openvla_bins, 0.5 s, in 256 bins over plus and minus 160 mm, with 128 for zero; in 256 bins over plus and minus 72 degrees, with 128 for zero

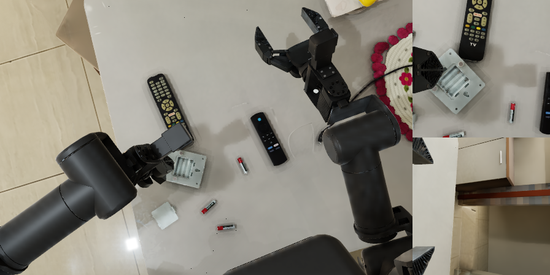R 162 -276 940, -40 -81 44, 91 -40 9, 108. L -92 62 995, 25 3 97, 54 82 -17, 0. Camera 1063, 0 -20 -98

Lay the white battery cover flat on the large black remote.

128 128 128 128 128 128 255 126 181 120 127 127 126 96
